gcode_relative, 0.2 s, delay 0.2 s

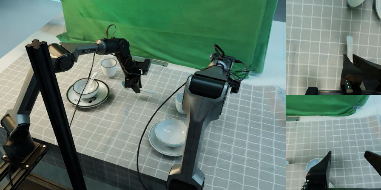R 459 -304 132, 53 -1 -85, -2 -100 0, 99. L 414 17 54, 4 -34 -94, -99 -11 0, 19. Camera -417 -340 838, 69 28 -67, 37 -93 0

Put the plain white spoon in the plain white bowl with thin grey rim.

T1 G91 G1 X0.0 Y0.0 Z0.0 A0.0 B0.0 C0.0 S99.1
T2 G91 G1 X-25.0 Y-32.5 Z23.8 A-4.4 B-0.8 C-3.2 S0.0
